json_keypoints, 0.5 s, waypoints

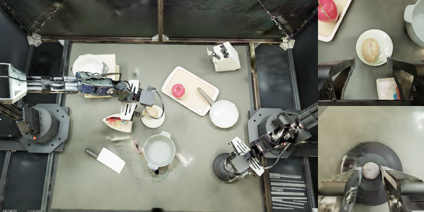R -140 -279 40, -35 47 -81, 81 59 -1, 26. L 76 61 84, -7 -47 -88, -99 15 0, 54. Camera -186 -8 1001, 28 1 -96, 2 -100 0
{"right": {"points": [-97.6, -335.8, 136.4, -158.9, -292.4, 40.0, -121.5, -265.2, 39.5]}, "left": {"points": [84.6, 117.8, 189.0, 39.4, 66.6, 83.6, 112.5, 55.1, 83.8]}}

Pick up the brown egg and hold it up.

{"right": {"points": [-94.2, -341.2, 138.8, -165.8, -307.4, 41.2, -105.4, -264.0, 40.4]}, "left": {"points": [86.8, 122.4, 184.8, 41.3, 72.8, 78.7, 114.8, 61.7, 78.4]}}
